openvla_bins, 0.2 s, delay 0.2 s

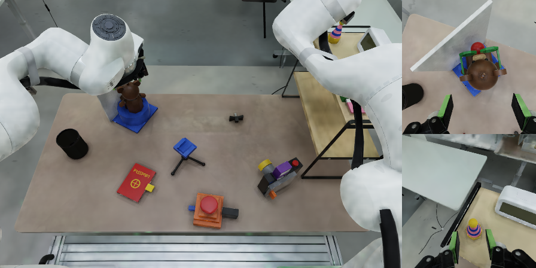R 411 -353 751, 65 2 76, 51 73 -46, 44. L -257 -175 868, -19 16 97, 91 -34 23, 86. Camera 879, 2 -53 -85

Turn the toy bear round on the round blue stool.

128 128 128 128 128 128 129 128 124 127 127 125 123 254
